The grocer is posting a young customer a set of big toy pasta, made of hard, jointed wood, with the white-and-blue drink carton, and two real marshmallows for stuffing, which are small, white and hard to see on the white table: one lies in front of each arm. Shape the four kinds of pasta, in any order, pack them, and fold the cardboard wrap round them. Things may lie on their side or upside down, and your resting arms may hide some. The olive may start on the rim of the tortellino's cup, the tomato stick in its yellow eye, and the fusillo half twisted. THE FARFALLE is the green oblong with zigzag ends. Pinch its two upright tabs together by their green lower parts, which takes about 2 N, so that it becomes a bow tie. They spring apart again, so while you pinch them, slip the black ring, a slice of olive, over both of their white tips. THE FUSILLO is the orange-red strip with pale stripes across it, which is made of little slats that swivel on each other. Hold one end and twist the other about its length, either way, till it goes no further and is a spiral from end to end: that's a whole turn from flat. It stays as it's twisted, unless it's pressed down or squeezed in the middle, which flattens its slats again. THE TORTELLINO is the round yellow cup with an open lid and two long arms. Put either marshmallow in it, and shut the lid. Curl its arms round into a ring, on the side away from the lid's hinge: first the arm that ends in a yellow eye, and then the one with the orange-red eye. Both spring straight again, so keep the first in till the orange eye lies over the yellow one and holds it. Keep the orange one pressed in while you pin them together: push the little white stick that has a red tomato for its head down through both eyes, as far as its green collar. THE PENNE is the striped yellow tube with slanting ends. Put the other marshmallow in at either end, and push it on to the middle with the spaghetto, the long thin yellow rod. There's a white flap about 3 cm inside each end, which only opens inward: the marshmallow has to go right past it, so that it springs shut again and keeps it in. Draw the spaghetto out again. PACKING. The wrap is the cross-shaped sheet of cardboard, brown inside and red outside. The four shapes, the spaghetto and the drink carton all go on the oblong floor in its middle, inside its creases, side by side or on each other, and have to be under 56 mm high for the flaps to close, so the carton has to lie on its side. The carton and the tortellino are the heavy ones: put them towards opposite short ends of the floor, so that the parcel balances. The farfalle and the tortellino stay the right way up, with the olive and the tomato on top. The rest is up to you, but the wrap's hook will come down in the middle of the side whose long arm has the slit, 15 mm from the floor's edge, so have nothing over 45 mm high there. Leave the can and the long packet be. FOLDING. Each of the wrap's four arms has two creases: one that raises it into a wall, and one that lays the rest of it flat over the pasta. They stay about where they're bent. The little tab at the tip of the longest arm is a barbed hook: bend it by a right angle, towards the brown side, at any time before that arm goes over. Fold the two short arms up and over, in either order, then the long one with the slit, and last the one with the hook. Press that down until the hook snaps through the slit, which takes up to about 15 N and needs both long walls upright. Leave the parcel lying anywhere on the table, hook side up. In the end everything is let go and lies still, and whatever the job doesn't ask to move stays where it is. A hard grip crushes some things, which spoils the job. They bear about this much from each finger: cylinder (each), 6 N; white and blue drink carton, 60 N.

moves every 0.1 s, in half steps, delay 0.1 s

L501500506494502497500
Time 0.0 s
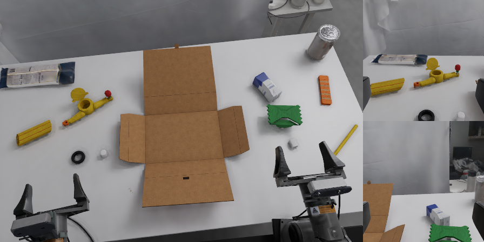C564 R567661309489495599599506511105 L414667291476506597597510524104

L503498510489502494500
L507498525475506489460
L511498536466508483460
L514504544460508480460
L516510549458508480472
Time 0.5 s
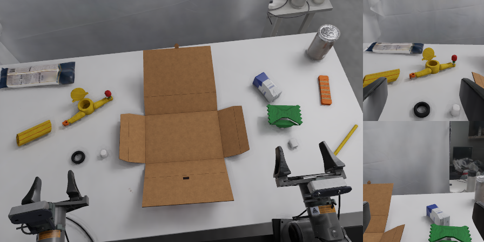C564 R567661309489495599599506511105 L415668296480524595598507519058

L515518551456506480485
L517526553456506480495
L521534553456504482500
L523542554454504484500
L523550554454502486500
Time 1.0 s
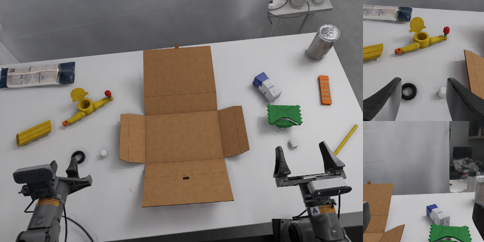C564 R567661309489495599599506511105 L419675308489558581599499514043

L521556551453502488500
L522564547455502490500
L524570546453502492500
L527576540455500492500
L527576536457500492500
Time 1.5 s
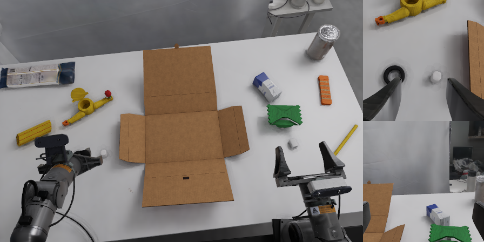C564 R567661309489495599599506511105 L423691318494582556599499513043

L521558523468500496500
L518548519474500496500
L518544515476498497500
L516542512478498497500
L515536510480500497500
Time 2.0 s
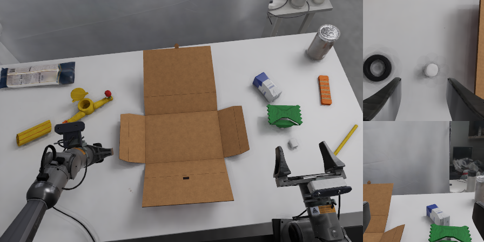C564 R567661309489495599599506511105 L425701321495591542599500513043

L513530508484500498500
L509520505488500498500
L510516503492500499500
L510516503492500499500
L510518503490500499500
